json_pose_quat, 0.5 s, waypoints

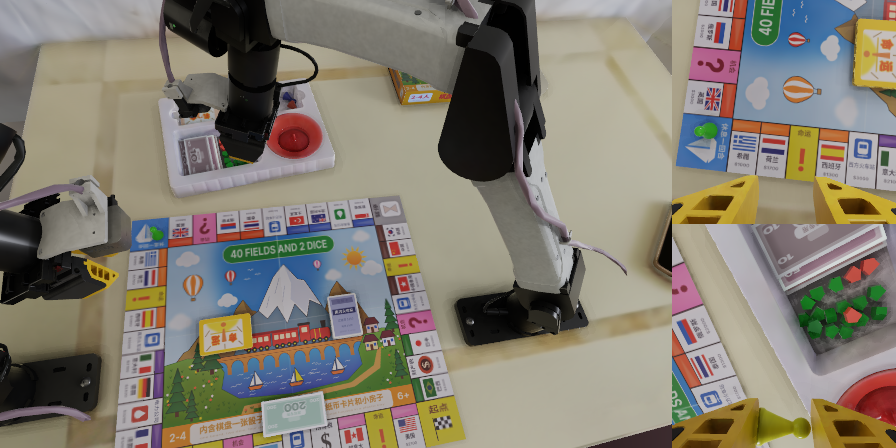R 291 34 94, 0 16 -99, 95 -31 -5, 25. L 119 209 109, 5 -49 -87, -100 -10 0, 26. Camera -78 6 558, 43 -16 -89, -16 -98 10
{"right": {"position": [0.291, 0.034, 0.094], "rotation": [0.062, -0.809, -0.583, -0.047], "gripper": 0.025}, "left": {"position": [0.119, 0.209, 0.109], "rotation": [0.170, 0.716, -0.650, 0.189], "gripper": 0.026}}

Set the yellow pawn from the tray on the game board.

{"right": {"position": [0.189, 0.032, 0.093], "rotation": [0.079, -0.531, -0.844, 0.004], "gripper": 0.020}, "left": {"rotation": [0.171, 0.716, -0.650, 0.189]}}
